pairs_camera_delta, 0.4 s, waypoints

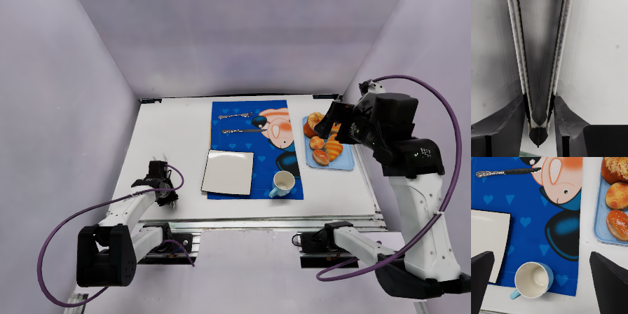R 284 -84 621, -18 -44 88, 97 6 23, 85. L -275 181 884, -11 22 97, 91 -36 19, 23. Camera 863, -2 -51 -86

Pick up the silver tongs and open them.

R: position x=+0 y=+0 z=+0 | L: position x=+1 y=-1 z=-3 rotation rx=-0.6 ry=-0.4 rz=-0.4 grip=-23
